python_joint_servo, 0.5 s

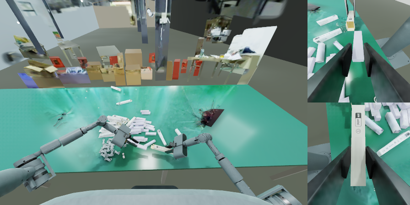R joints 120 -73 -117 -82 56 76 -57, 418 -100 89, 13 60 -79, 98 -21 0, 28. L joints -123 -66 142 -77 -90 66 84, 448 145 126, -22 -77 -60, -96 26 1, 23. Base. Camera 71 1 880, 76 0 -65, 0 -100 -1
right.servo_j([2.101, -1.278, -2.040, -1.425, 0.980, 1.320, -0.992])
right.gripper.move(0.028)
left.servo_j([-2.147, -1.150, 2.470, -1.353, -1.573, 1.153, 1.462])
left.gripper.move(0.023)
base.move(0.000, 0.000, 0.000)

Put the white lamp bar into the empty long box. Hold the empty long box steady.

right.gripper.move(0.026)
left.servo_j([-2.158, -1.153, 2.479, -1.396, -1.539, 1.090, 1.364])
left.gripper.move(0.021)
